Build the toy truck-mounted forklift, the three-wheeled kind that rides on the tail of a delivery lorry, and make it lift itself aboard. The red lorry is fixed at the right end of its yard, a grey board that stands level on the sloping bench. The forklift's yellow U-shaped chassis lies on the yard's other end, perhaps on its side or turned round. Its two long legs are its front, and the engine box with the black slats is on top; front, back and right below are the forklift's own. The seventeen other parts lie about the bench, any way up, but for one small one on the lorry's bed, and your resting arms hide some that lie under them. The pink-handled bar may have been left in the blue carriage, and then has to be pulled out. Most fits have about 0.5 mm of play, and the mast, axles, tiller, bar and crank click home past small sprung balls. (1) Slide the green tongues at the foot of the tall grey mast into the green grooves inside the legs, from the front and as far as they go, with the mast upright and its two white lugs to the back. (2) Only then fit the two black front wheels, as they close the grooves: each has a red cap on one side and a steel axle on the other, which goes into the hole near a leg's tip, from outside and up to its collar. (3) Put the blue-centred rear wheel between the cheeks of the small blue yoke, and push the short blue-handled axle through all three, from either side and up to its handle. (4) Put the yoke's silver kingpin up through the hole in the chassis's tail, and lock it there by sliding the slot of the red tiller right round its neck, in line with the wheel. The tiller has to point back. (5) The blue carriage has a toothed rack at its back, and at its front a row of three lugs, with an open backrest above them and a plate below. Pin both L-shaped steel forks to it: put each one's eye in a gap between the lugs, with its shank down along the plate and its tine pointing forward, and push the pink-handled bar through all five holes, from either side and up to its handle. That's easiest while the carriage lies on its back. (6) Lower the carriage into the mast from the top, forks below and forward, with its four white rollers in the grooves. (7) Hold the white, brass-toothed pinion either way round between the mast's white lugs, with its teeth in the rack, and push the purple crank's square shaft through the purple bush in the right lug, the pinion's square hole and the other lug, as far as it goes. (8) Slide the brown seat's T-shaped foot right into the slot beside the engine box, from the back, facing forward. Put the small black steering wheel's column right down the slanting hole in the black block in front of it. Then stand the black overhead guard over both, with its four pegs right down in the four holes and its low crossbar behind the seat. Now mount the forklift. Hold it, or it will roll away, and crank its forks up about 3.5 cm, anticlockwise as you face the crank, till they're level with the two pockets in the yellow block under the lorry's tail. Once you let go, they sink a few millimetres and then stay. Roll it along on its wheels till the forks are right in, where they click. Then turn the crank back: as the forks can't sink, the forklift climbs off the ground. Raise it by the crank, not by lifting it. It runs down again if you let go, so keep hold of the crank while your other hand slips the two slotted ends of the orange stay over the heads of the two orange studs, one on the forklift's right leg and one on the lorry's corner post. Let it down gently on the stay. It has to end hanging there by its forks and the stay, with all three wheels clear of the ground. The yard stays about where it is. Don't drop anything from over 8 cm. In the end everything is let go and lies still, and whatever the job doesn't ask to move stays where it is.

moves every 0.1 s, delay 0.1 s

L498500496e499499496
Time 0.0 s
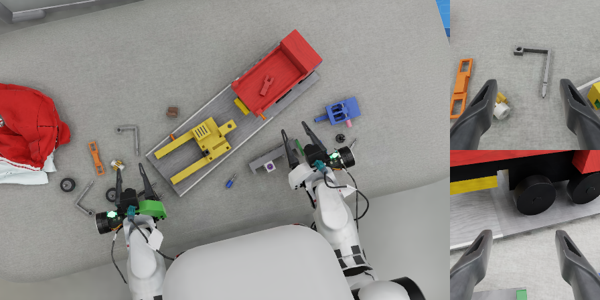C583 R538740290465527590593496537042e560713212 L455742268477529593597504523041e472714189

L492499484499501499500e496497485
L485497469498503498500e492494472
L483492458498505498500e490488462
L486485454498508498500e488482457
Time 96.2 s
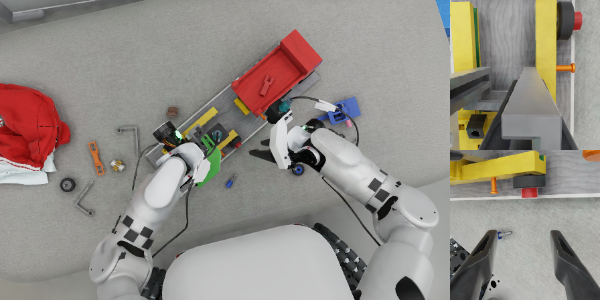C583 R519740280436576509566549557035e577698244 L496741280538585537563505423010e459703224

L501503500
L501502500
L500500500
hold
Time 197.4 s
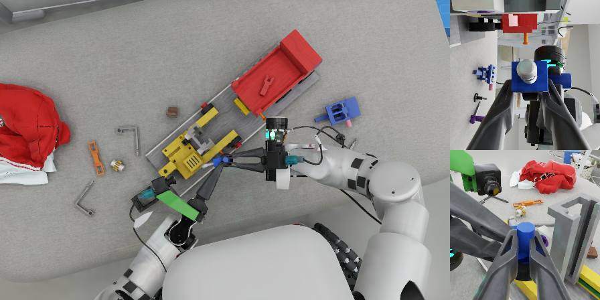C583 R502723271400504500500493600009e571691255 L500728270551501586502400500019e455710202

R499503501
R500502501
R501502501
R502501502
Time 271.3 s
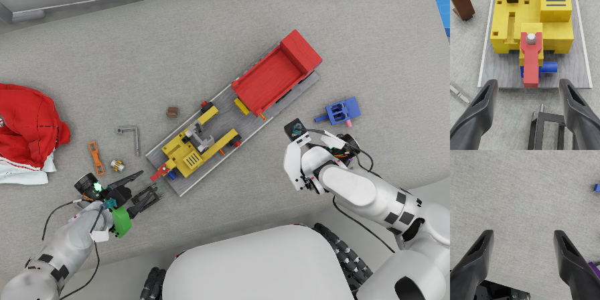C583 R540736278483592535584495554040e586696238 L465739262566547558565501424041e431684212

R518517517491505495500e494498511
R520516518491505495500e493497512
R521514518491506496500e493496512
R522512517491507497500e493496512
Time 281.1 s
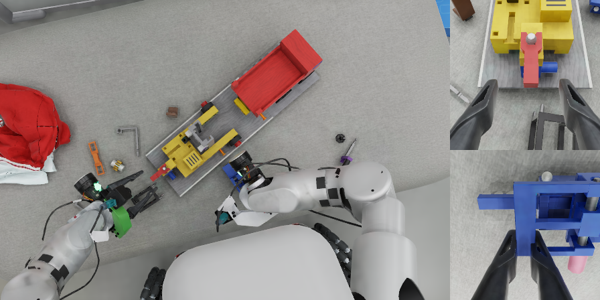C583 R518755260496599514443486581010e562694255 L465739262566547558565501424041e431684212

R500503500
R500502500
R500502500
R500502500
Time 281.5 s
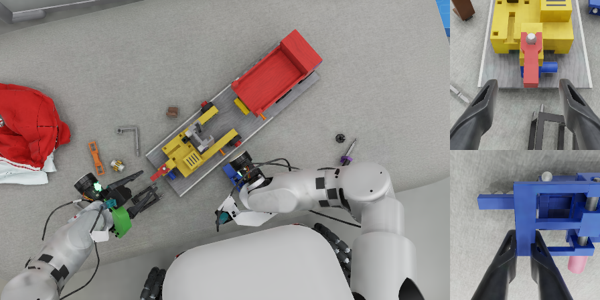C583 R518756261496599514444486581010e561694255 L465739262566547558565501424041e431684212

R500502500
R500502500
R500500500
hold
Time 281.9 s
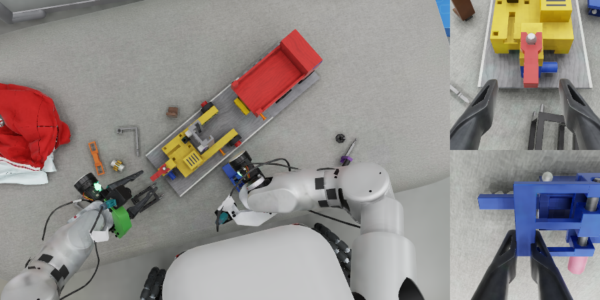C583 R518756261496599514443486581010e561694255 L465739262566547558565501424041e431684212

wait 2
R500499500500500500514
R500499500500500500508
R500496500500500500505
R500493500
R500487499
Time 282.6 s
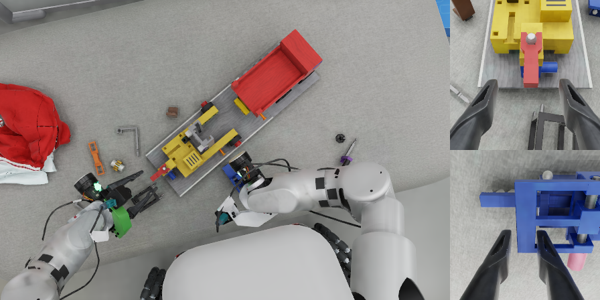C583 R518755260496599514443486581018e562694255 L465739262566547558565501424041e431684212

R501481498
R500488500
R500497501
hold
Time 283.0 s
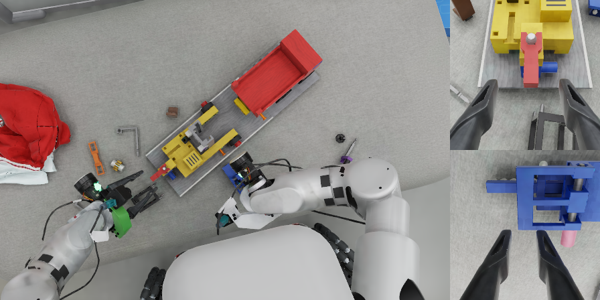C583 R518750260496599514443486581018e563692256 L465739262566547558565501424041e431684212

hold
R500499499499503501500e501501499
R499498497494509503500e505502497
R499497494487517506500e508504495
R498494493482524509500e512505493
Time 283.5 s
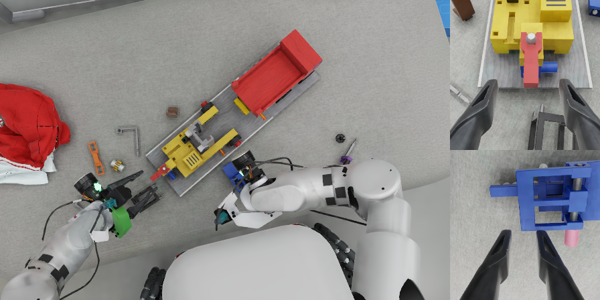C583 R518749258493599508452490587018e565693255 L465739262566547558565501424041e431684212

R498491494479530510500e515506490
R499487497477533511500e517507488
R501484502476534512500e519505487
R502481506477533513500e519504487
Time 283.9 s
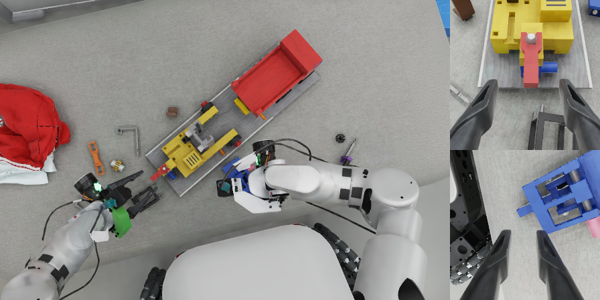C583 R517744257475595482494517598018e571695251 L465739262566547558565501424041e431684212

R504480510479532513500e518502487
R506480512481528512500e517501488
R507482512485523510500e514500490
R507487510489517507500e511500492
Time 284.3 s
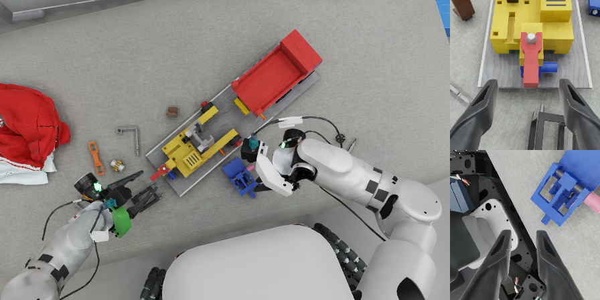C583 R519734261445579472531550581018e578696246 L465739262566547558565501424041e431684212

R505492506494510504500e506500495
R503497502498504501500e503500498
R501500500
hold
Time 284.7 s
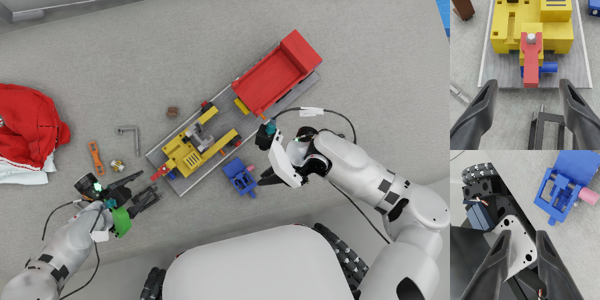C583 R520732263440575473536555575018e581696245 L465739262566547558565501424041e431684212

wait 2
R497500501497504502500e498503498
R490502504489516507500e495510492
R485505508480530511500e492518484
R488511511471541513500e489523476
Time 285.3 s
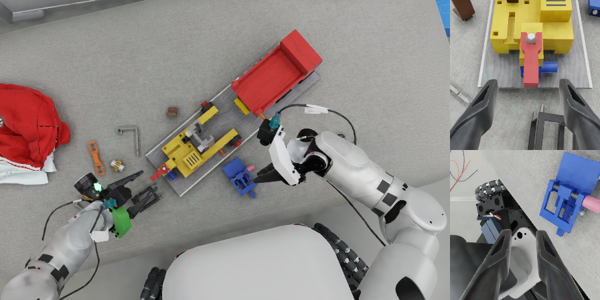C583 R516733265427565479546569555018e579700240 L465739262566547558565501424041e431684212

R497520513465548513500e488524469
R508530510462549510500e488522465
R516535503463545507500e488517466
R518534496469535504500e491512471
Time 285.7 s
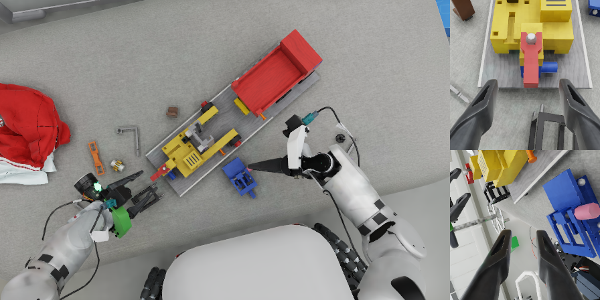C583 R519744270413548508545586476018e574707229 L465739262566547558565501424041e431684212

R514523494480521502500e494506482
R505509497492508501500e498502493
R501502499
hold
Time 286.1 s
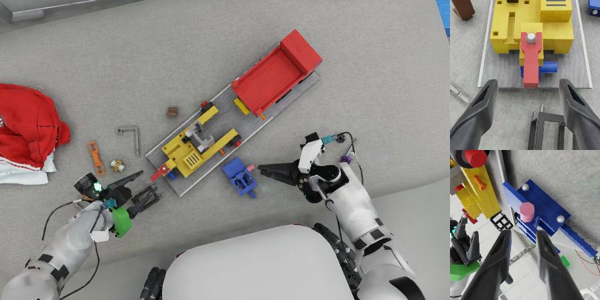C583 R522750268414549515537580454018e573710223 L465739262566547558565501424041e431684212

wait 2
L501500501e500500500
L504500501499500501500e500500501
L510499501498501503500e500500502
L515498502497503504500e501500502
L517497503497503505500e501500503
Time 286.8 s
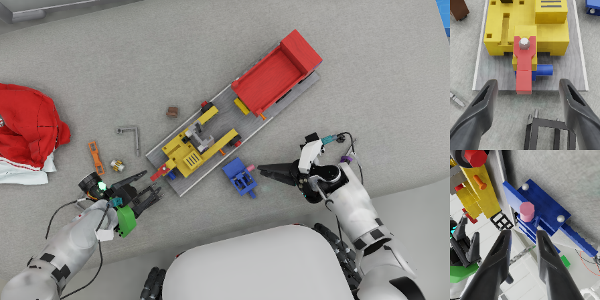C583 R522750268414549515537580454018e573710223 L468739262565551556564502423041e431684213

L520496502497503506500e502500504
L521493502497504506500e502500504
L522491501497504507500e502500504
L521490500498504508500e502500505
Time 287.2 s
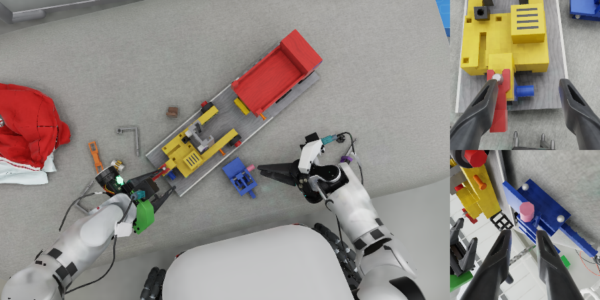C583 R522750268414549515537580454018e573710223 L477737262562562549560504420041e431684214

L520489499498504508500e502500505
L518488498498503508500e502500505
L517486496498503508500e502500504
L514486495498503508500e502499504
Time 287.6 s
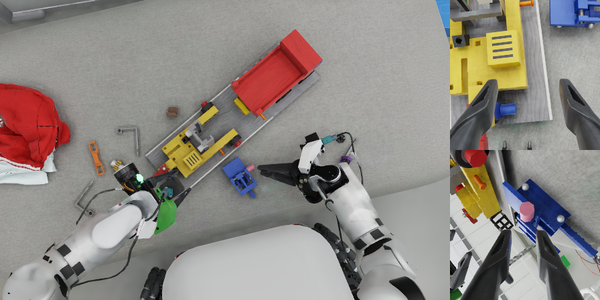C583 R522750268414549515537580454018e573710223 L484732261555571543555508417041e432684216

L511487495499503507500e502499504
L509488496499502506500e501500503
L507490496500502505500e501500503
L505493496500502503500e501500502
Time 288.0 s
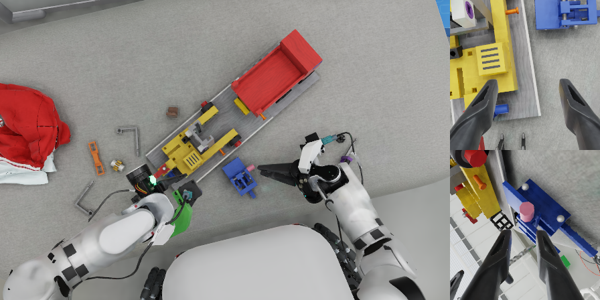C583 R522750268414549515537580454018e573710223 L488728259550577540551511415041e432684217

L503496499e501500501
L502498500e501500501
hold
hold
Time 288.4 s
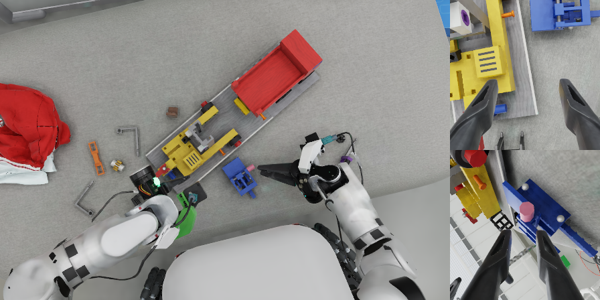C583 R522750268414549515537580454018e573710223 L489726258549578540550512414041e433684217

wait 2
L502503501499500502500e503503502
L507512502499499504500e509511507
L514524503498498507500e518520511
L522532501496498509500e528528513
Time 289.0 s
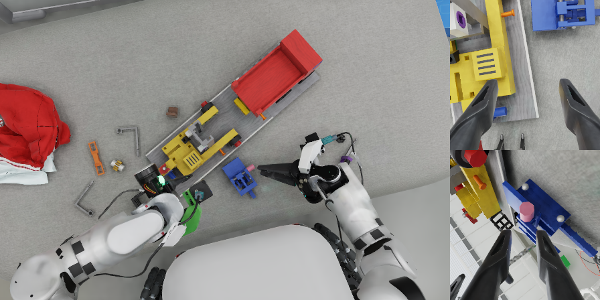C583 R522750268414549515537580454018e573710223 L491731259543581539551514415041e438689220

L530534499495497510500e536532511
L535532495494495509500e541532508
L537527491494495508500e542528503
L534521488495495507500e540523499
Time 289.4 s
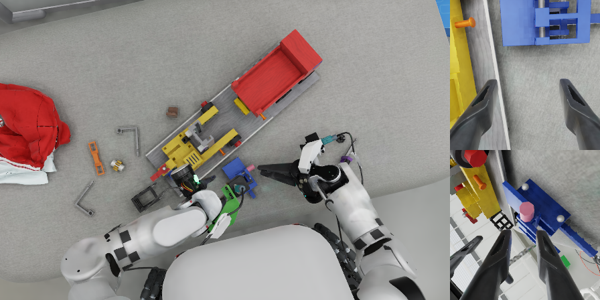C583 R522750268414549515537580454018e573710223 L505745258527590535554516417041e452700223

L528514488495496505500e532516497
L517507492496497503500e520509497
L507503497e508503499
L502501499
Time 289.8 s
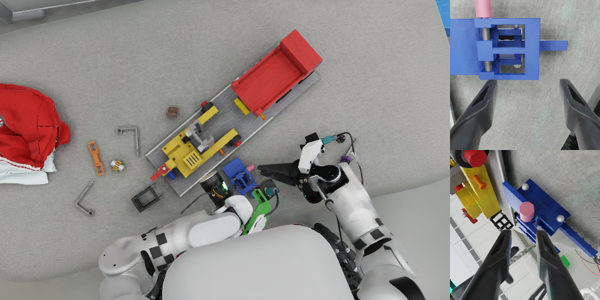C583 R522750268414549515537580454018e573710223 L512748255521592532556515419041e462705223

hold
hold
hold
R499501500 L500501500500500500482
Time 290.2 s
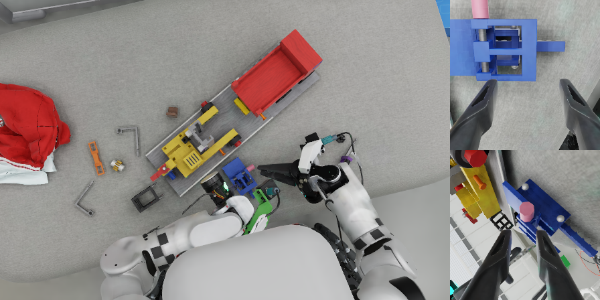C583 R522750268414549515537580454018e572710223 L512748255521592532557515419041e462705223

R498501500 L500502500500500500482
R496501500 L500502500500500500490
R496501499 L500502500
R496501499 L500503500
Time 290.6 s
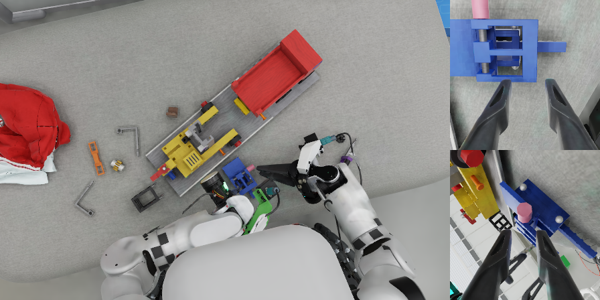C583 R521750268414549515537580453018e572710223 L512749255521592532557515419024e462705223

R497501500 L500503499
R497501500 L500503499
R497501501 L500503500
R497501501 L501503500
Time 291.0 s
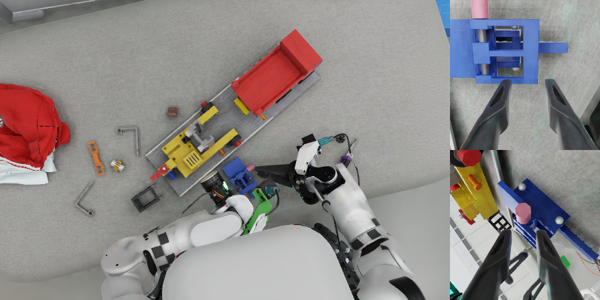C583 R521751268414549515537580453018e571710223 L512750255521592532557515419024e462705223

R496501501 L501503500
R496501501 L501504500
R496501501 L501504499
R496501501 L501504499
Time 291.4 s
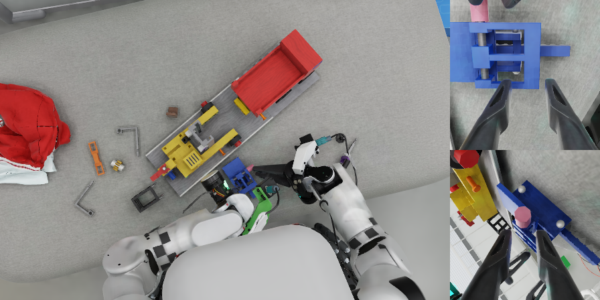C583 R520752268414549515537580453018e570710224 L513751256521592532557515419024e463705223

R496501501 L501504500
R497501501 L501503500
R497501501 L501503500
R496501501 L500504500
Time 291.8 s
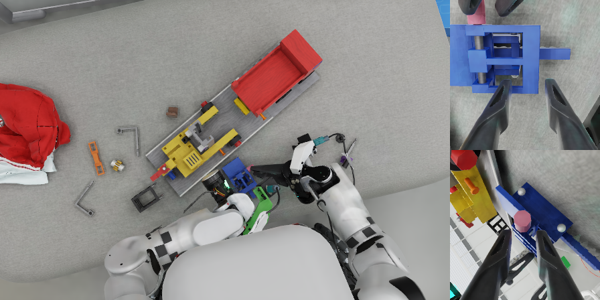C583 R518752268414549515537580453018e569711224 L513752256521592532557515419024e464706223

R496501501 L500504499
R497500500 L501503499
R497500501 L501503500
R496501501 L501503500
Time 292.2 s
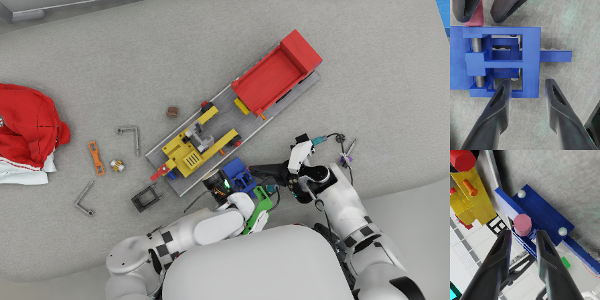C583 R518753268414549515537580453018e569711225 L513753256521592532557515419024e464706223

R496501501 L501504500
R497501501 L501503499
R497501501 L501503499
R497501501 L501503500
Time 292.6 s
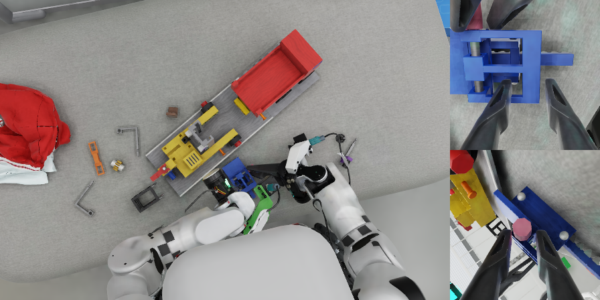C583 R517753268414549515537580453018e568711225 L513754257521592532557515419024e465706223

R497500501 L500503499
L500502499
hold
hold
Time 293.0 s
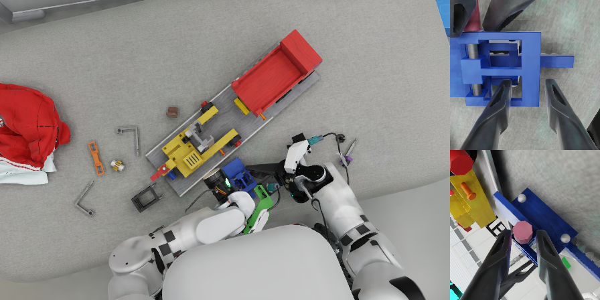C583 R516753269414549515537580454018e567711225 L513755257521592532557515419024e465706223

hold
R500500500500500500482 L500501499500500500477
R500500500500500500482 L500500499500500500477
R500500500500500500491 L500500500500500500491
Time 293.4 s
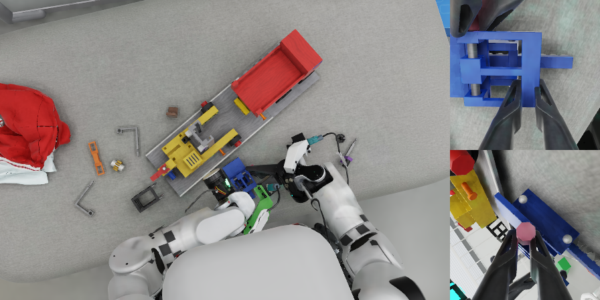C583 R516753269414549515537580454009e567711225 L513755257521592532557515419010e465706223

R500500500500500500491 L500500500500500500492
R500500500500500500491 L500500500500500500492
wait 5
R501500500
R502500501
R502500501
R503500502
R504500502
R504500503
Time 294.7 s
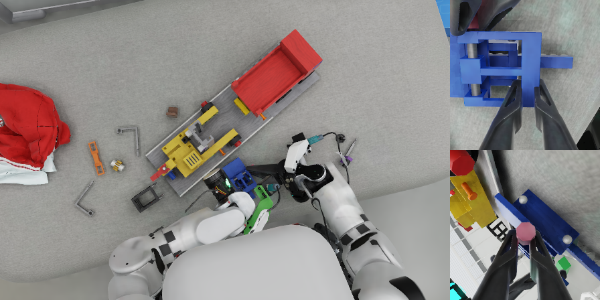C583 R516753269414549515537580454009e567711226 L513755256521592532557515419010e465706223

R504500503
R504500503
R504500503
R504500503
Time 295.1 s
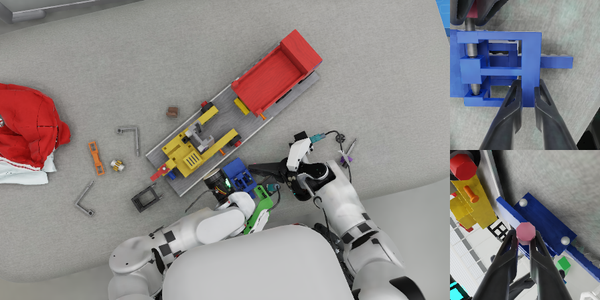C583 R517753270414549515537580454009e568711226 L513755256521592532557515419010e465706223

R504500503
R504500503
R504500503
R505500503
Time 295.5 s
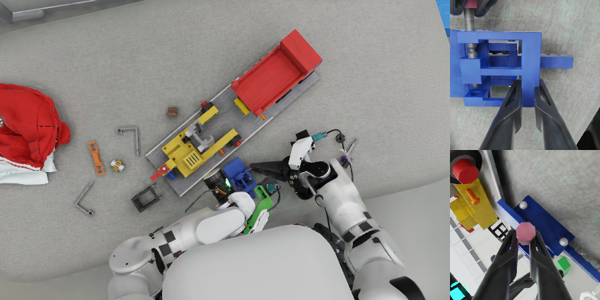C583 R518753270414548515537580454009e568711227 L513755256521592532557515419010e465706223

R505500503
R504500502
R503500502
R503500502
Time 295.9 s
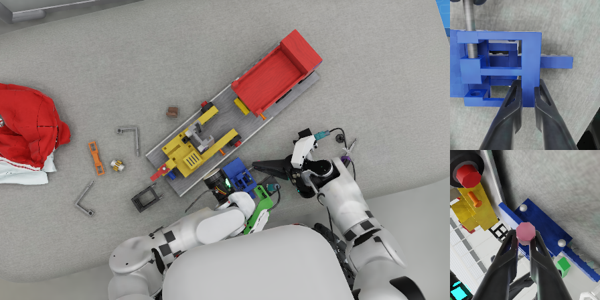C583 R519753271414549515537580454009e568710227 L513755256521592532557515419010e465706223

R504500502
R504500503
R504500503
R504500502
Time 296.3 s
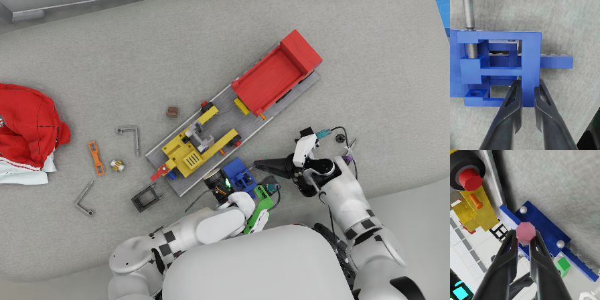C583 R520753272414549515537580454009e569710228 L513755256521592532557515419010e465706223

R504500502
R504500502
R504500503
R504500503
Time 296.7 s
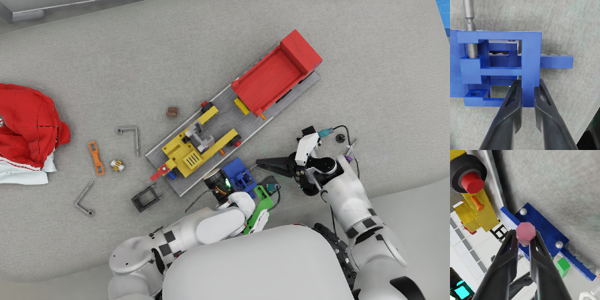C583 R521753272414549515537580454009e569710228 L513755256521592532557515419010e465706223

R504500502
R504500502
R504500502
R503500502
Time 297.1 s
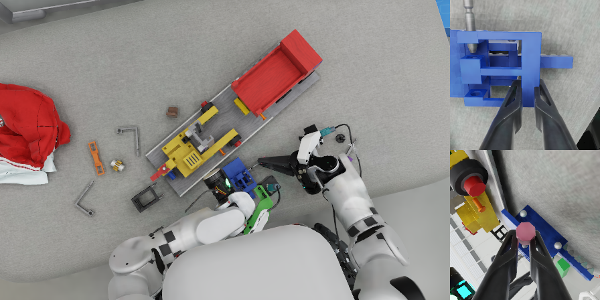C583 R522753273414548515537580454009e569710229 L513755256521592532557515419010e465706223

R503500502
R504500502
R504500502
R504500502
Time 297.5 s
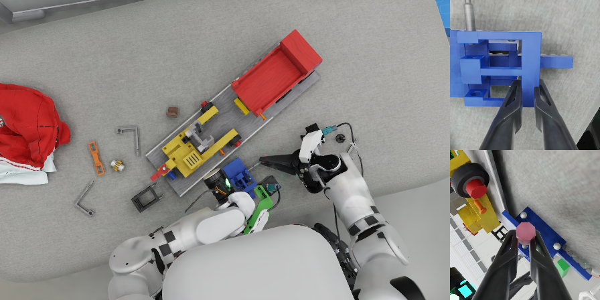C583 R523753274414549515537580454009e570710229 L513755256521592532557515419010e465706223

R504500502
R504500502
R504500502
R504500503
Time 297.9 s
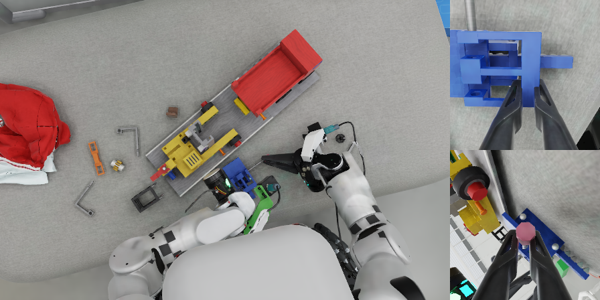C583 R525753274414549515537580454009e570709230 L513755256521592532557515419010e465706223

R503500503
R503499502
R504499502
R504500502
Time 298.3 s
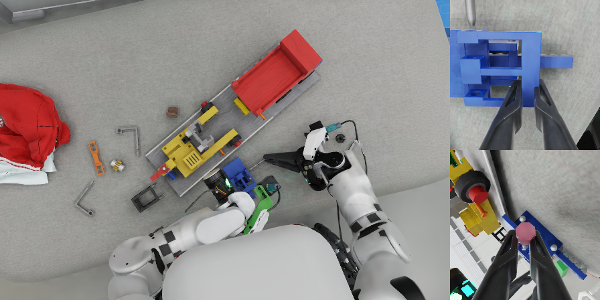C583 R526753275414549515537580454009e570709230 L513755256521592532557515419010e465706223

R503500503
R503499503
R504499503
R504500502
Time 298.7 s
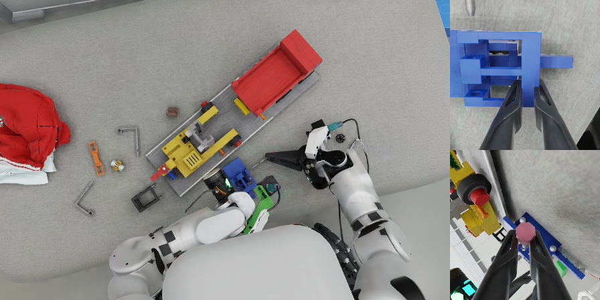C583 R527753276414549515537580453009e570709231 L513755256521592532557515419010e465706223

R503499502
R501499501
hold
hold
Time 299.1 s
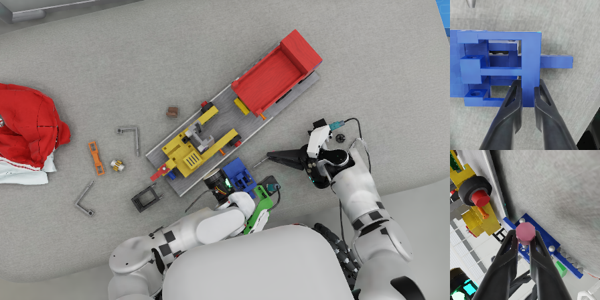C583 R527753276414549515537580454009e571709231 L513755256521593532557515419010e465706223

hold
R501499501 L500499500
R501498501 L501498500500498500492
R500497500 L501497500
R500497499 L503497500500497499492
R501498500 L502498501500495498492
R501498500 L503499501500495498492
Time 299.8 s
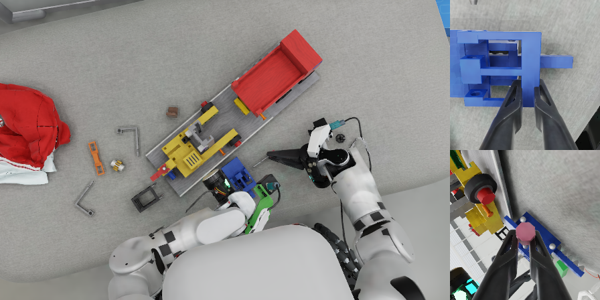C583 R527752276414549515537580454009e571708231 L513754257519592533561515422010e466706223

R500497500 L503499501500495498492
R501497499 L503499500500495499492
R501498500 L503499500500495499492
R501498500 L503499500500495498492
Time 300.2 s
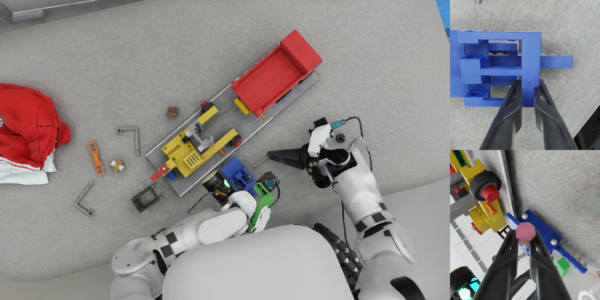C583 R527750276414549515537580454009e572708230 L514753257518592535568514428010e467707222

R500497500 L503499501500495498492
R500497499 L503499501500495499492
R501497499 L503499501500495499492
R501498500 L503500500500495499492
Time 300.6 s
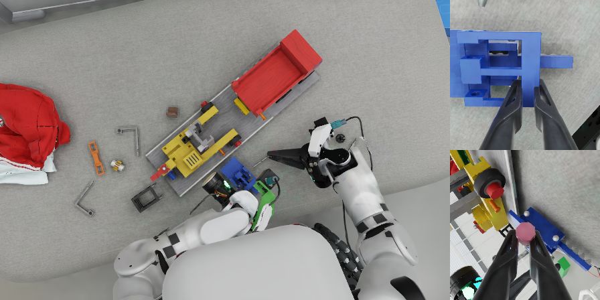C583 R527749276414549515537581454009e572708230 L514753258517592536573513432010e468707221

R501498500 L503500500500495499492
R500497500 L503500500500495498492
L502500500500497499492
R501498500 L502500500500497499492
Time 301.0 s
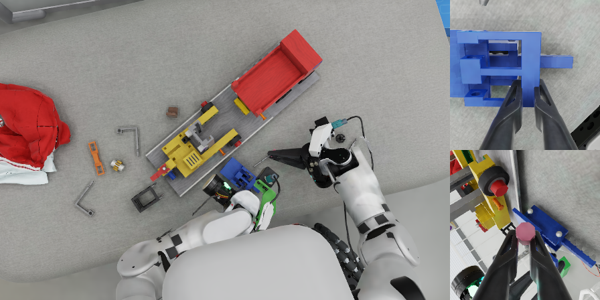C583 R527748276414549515537580454009e573708230 L515753258516591538577512438010e469708221

R501498500 L503500501500495498492
R501498500 L503500501500494498492
R500497499 L503500501500494499492
R500497499 L503500500500495499492
